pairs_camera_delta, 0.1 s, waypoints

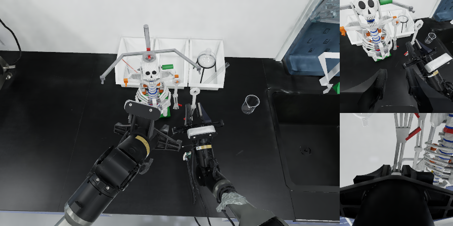R 77 -19 720, -16 -95 27, -99 15 -6, 17. L -36 36 580, 27 -28 92, 95 26 -19, 31. Camera 839, 0 -47 -88

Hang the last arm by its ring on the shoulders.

R: position x=-12 y=+17 z=-14 rotation rx=+3.5 ry=+0.2 rz=+1.4 grip=-17 | L: position x=-2 y=-3 z=+2 rotation rx=-0.8 ry=+0.8 rz=-1.9 grip=-1
